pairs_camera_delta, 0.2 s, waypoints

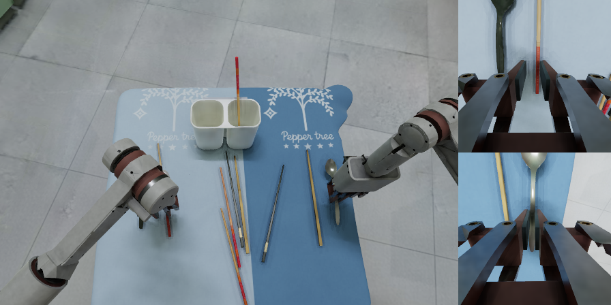R 242 100 710, -3 39 92, 100 -2 4, 6. L -147 130 689, -3 40 92, 98 -17 11, 19. Camera 718, 3 -40 -92

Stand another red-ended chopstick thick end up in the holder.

R: position x=-2 y=+6 z=+11 rotation rx=-0.2 ry=-0.2 rz=+0.2 grip=-6 | L: position x=-1 y=+0 z=-1 rotation rx=-0.1 ry=+0.3 rz=+0.0 grip=+1
